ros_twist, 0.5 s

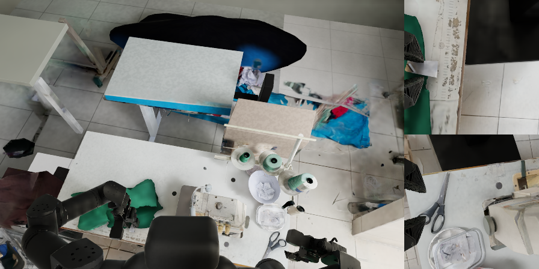R 138 -401 214, 11 29 -95, 94 -35 0, 36. L 221 302 37, -21 1 -98, 6 100 0, 22. Camera 31 -49 1401, 46 2 -89, 4 -100 0

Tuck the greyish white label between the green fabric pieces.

right_twist: {linear: {x: 0.000, y: 0.000, z: 0.000}, angular: {x: 0.00, y: 0.00, z: 0.00}}
right_gripper: {position: 0.036}
left_twist: {linear: {x: 0.025, y: -0.001, z: -0.005}, angular: {x: 0.02, y: 0.23, z: -0.01}}
left_gripper: {position: 0.018}
